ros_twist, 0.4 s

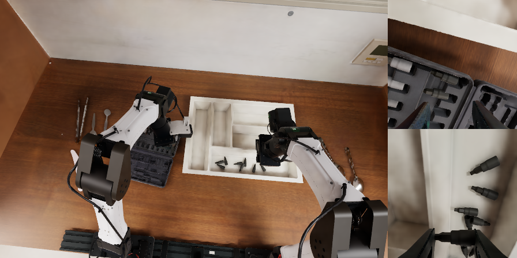R 336 -184 91, 14 12 -98, -99 -6 -15, 34. L 352 143 70, -13 -20 -97, -94 -27 18, 36. Camera 58 35 845, 43 3 -90, 10 -99 2

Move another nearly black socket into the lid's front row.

right_twist: {linear: {x: 0.021, y: 0.078, z: 0.031}, angular: {x: 0.40, y: 0.10, z: 0.11}}
right_gripper: {position: 0.028}
left_twist: {linear: {x: -0.002, y: -0.037, z: 0.033}, angular: {x: -0.33, y: 0.24, z: 0.56}}
left_gripper: {position: 0.036}
